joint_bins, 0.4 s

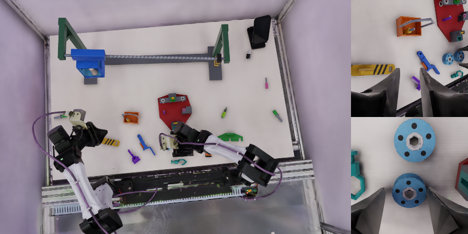R joints 52 94 47 -20 -18 -33, 164 -30 20, -2 49 -87, 100 0 -2, 62. L joints 26 60 50 -50 45 13, 240 293 184, 62 -48 -61, -18 -86 48, 27. Camera 40 21 1391, 19 -3 -98, -10 -99 1

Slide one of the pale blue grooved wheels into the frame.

128 128 127 129 128 126 180 128 128 128 128 128 128 81
